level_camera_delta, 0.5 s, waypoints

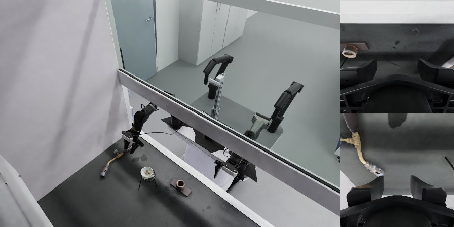R -250 1017 751, -36 80 -49, 79 -2 -62, 46. L 278 1002 538, -38 81 -44, 75 0 -66, 83. Camera 1155, 0 69 73, 100 0 0

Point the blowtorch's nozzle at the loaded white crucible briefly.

R435580564520523484501 L500500500500500500501
